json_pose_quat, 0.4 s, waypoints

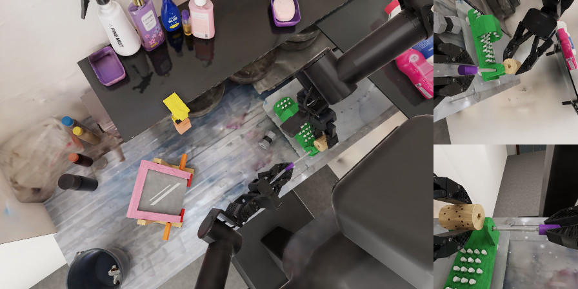R 141 -273 102, -58 -13 -80, 81 0 -59, 44. L 141 -116 66, 8 -95 -30, -97 0 -26, 18. Camera 188 155 950, 18 -12 -98, -56 -83 0
{"right": {"position": [0.141, -0.273, 0.102], "rotation": [0.174, -0.655, -0.686, 0.263], "gripper": 0.044}, "left": {"position": [0.141, -0.116, 0.066], "rotation": [0.335, 0.513, -0.622, 0.487], "gripper": 0.018}}

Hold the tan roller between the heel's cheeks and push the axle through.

{"right": {"position": [0.141, -0.273, 0.098], "rotation": [0.174, -0.655, -0.686, 0.264], "gripper": 0.000}, "left": {"gripper": 0.000}}
